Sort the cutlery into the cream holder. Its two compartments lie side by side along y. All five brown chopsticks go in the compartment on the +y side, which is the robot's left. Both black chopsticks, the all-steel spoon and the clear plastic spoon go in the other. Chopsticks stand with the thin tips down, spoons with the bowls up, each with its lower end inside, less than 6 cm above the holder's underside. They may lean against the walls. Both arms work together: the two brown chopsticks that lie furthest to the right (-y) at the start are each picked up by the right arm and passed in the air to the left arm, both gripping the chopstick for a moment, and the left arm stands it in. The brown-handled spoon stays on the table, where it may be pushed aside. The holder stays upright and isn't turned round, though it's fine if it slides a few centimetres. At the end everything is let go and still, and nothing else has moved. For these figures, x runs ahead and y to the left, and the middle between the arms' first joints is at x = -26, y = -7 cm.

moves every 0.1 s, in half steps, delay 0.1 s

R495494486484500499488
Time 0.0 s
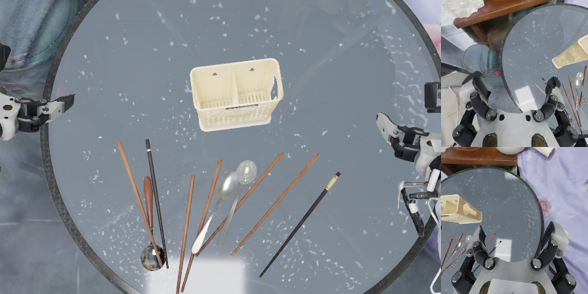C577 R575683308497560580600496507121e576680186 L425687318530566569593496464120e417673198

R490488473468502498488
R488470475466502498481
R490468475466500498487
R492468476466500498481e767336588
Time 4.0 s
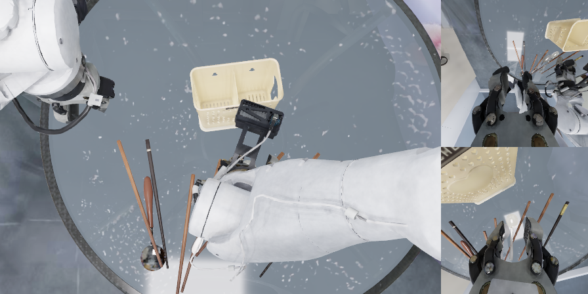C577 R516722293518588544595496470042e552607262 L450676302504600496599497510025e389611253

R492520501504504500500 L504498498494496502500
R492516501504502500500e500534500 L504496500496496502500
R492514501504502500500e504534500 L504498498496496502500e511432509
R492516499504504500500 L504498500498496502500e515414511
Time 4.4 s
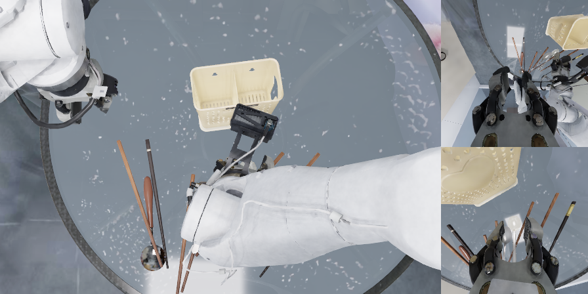C577 R515725293519587546595496468042e550612262 L452676301505599491599496512025e391606255

R494514500 L490494505499496508500
R492512499502500500500 L494494504
R496508500
R498504498e506512500
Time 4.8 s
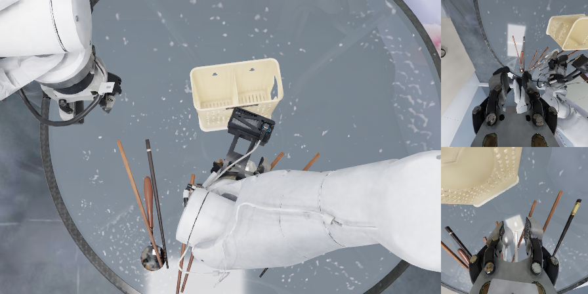C577 R514727293520586548594496467042e550615262 L451675301502600490599499513025e393597257

Re508510499
hold
hold
hold
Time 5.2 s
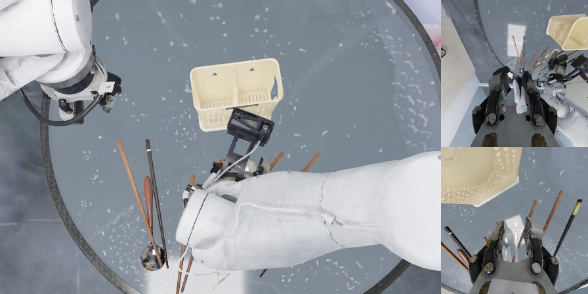C577 R514728293520586548594496467042e550617261 L451675301502599490599499513025e393597257

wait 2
R500502498
R500508498
R500514498
R500516498
R500516498e508522497
R500514498500498500500e510520497
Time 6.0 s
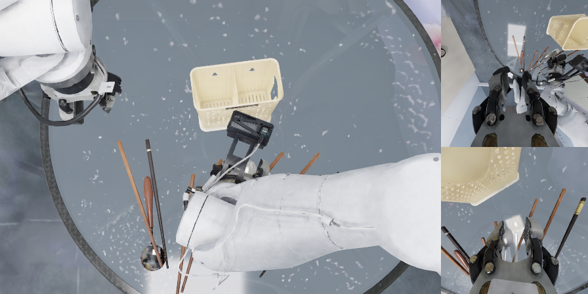C577 R514730293520585548595496468042e550619261 L451675301502599490599499513025e393597257

R502514498
R500514500
R502514502
R500512500
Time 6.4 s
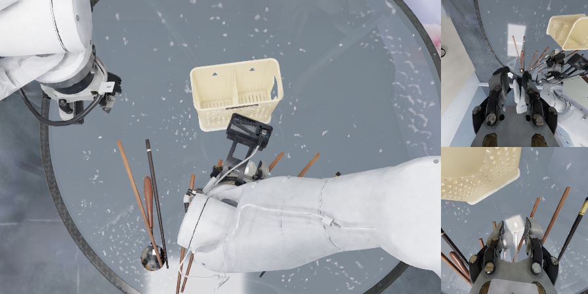C577 R514733293520586548595496468042e551622261 L451675301502599490599499513025e393597257

R500510500
R498510500
R500508500
R500500500
